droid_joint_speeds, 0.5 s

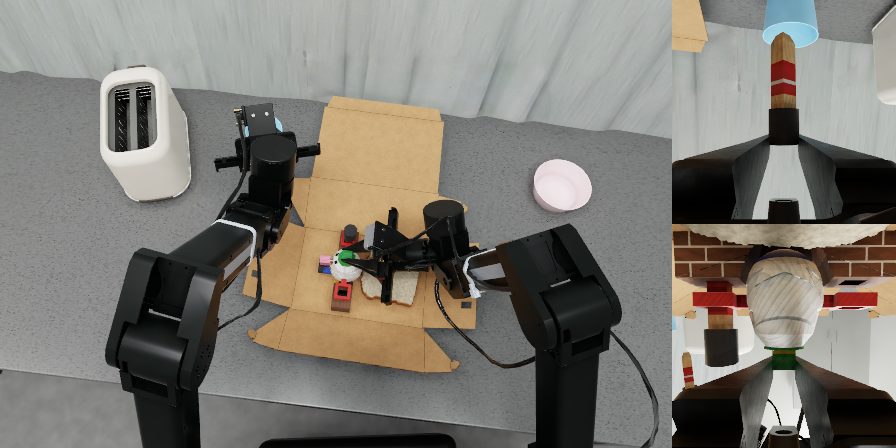R joints 17 128 55 34 -58 -36, 368 16 100, 13 93 -34, -99 14 0, 18. L joints -17 118 70 26 -23 -10, 559 159 209, 92 13 -38, -15 99 0, 23. Camera 60 52 956, 40 -2 -92, -2 -100 1

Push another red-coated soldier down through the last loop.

[0.00, 0.00, 0.00, 0.00, 0.00, 0.00, 1.00, -0.01, -0.73, -0.83, -0.01, 0.75, 0.33, 1.00]
